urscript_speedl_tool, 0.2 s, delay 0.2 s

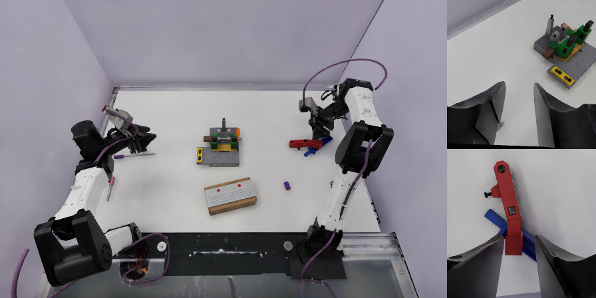R 380 764 533, -44 90 5, 27 8 96, 37. L -252 645 450, 70 15 70, 71 1 -71, 38. Camera 853, 1 86 51, 100 -1 0

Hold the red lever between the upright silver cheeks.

speedl(in_tool([0.004, -0.001, 0.001, -0.01, 0.01, -0.01]), a=5) # right
rq_move(149) # right
speedl(in_tool([0.000, 0.000, 0.000, 0.00, 0.00, 0.00]), a=5) # left
rq_move(146) # left
